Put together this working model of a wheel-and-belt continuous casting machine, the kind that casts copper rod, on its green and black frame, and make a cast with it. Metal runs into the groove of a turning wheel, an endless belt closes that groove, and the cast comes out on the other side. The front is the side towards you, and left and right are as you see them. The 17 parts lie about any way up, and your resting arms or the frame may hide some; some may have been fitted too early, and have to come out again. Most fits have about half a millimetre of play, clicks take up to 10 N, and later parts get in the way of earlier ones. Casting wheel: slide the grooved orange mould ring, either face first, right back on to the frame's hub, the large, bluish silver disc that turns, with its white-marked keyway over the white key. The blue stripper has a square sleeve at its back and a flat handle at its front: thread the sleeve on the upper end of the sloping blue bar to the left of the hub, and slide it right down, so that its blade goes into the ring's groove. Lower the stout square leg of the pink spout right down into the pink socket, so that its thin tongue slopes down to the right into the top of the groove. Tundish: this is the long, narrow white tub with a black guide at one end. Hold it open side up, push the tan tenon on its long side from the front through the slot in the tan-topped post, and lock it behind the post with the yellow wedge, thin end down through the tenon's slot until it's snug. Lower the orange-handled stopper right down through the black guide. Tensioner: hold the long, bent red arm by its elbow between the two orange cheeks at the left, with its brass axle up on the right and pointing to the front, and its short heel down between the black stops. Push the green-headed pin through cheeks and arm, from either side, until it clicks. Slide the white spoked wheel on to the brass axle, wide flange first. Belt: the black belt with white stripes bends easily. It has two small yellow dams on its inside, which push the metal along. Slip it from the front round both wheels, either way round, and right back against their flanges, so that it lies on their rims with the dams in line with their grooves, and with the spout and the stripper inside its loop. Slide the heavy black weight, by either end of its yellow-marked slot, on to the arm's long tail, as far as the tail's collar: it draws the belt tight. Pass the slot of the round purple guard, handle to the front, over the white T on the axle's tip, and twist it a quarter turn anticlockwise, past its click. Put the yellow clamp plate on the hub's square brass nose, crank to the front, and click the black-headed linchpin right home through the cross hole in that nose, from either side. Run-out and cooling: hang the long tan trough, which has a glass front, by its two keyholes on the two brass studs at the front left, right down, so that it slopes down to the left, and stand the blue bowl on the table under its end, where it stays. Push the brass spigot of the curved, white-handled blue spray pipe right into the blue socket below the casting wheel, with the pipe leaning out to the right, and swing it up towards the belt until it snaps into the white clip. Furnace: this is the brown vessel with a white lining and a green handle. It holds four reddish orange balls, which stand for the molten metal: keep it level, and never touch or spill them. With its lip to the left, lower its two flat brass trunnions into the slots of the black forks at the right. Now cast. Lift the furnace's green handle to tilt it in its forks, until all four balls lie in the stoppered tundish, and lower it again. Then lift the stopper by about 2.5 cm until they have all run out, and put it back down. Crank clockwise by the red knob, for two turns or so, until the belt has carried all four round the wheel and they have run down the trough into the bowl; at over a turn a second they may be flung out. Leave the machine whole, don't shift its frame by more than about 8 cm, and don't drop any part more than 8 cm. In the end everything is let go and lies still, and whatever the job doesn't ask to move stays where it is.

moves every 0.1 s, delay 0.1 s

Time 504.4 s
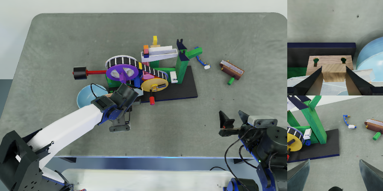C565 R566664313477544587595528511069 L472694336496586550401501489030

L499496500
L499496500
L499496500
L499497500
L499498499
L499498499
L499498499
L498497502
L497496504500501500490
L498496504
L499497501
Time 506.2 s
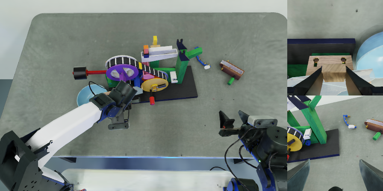C565 R566664313477544587595528511069 L471692337496586550400501490030

hold
hold
hold
L500502500
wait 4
L500501502
L499500503
L499500504
L499499506
L500499506500501500490
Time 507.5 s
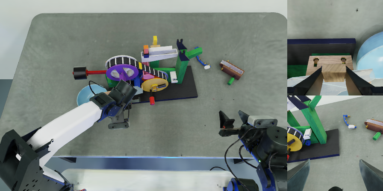C565 R566664313477544587595528511069 L471693338496587550400501491030

L500499507
L500499507
L500499507
L501501506
L500500500500500500490
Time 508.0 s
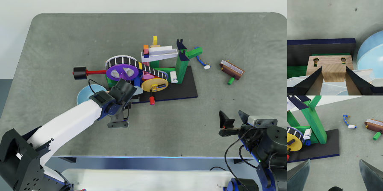C565 R566664313477544587595528511069 L471693338496587548400500492030

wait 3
L500500498
L501500495
L501500493501498500490
L500500491502497500490
L499499495502498500490
L499498498
L499498500
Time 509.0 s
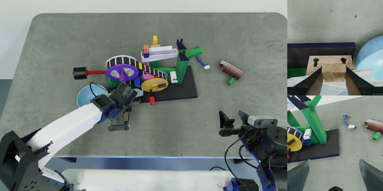C565 R566664313477544587595528511069 L471693336496587549400500491030

L499498500
hold
hold
hold
L499499500
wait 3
L499499502
L499498505
L500499505
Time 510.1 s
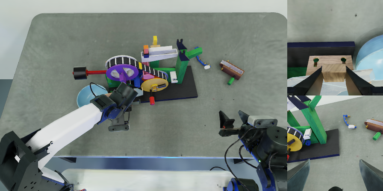C565 R566664313477544587595528511069 L471693336496587550400501491030

L500499504
hold
hold
hold
L500500503
L500500504
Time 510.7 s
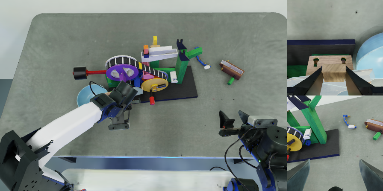C565 R566664313477544587595528511069 L471692337496587550400500490030

L500500505
L500500505
L500501505
L500500506
L500500504
